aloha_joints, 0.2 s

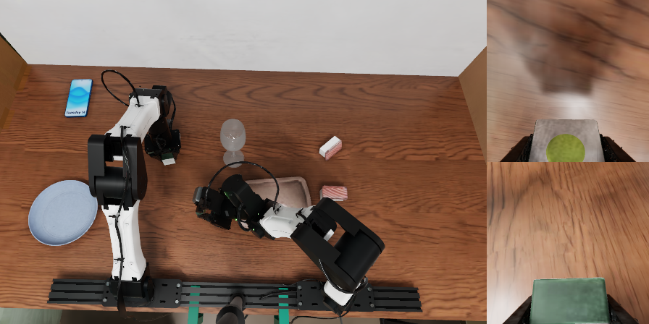R joints 48 105 40 25 -25 -19, 222 109 58, 14 79 -59, 98 -18 -1, 36. L joints -2 132 103 -73 3 -14, 389 231 41, -21 -3 -98, 22 -98 -2, 36. Camera 1 0 919, 40 0 -92, 2 -100 1
[-0.029, 2.307, 1.795, -1.266, 0.052, -0.251, 0.37, 0.845, 1.827, 0.695, 0.438, -0.440, -0.331, 0.38]

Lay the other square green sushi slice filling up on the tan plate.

[-0.029, 2.251, 1.818, -1.300, 0.050, -0.251, 0.26, 0.846, 1.808, 0.708, 0.431, -0.443, -0.325, 0.27]
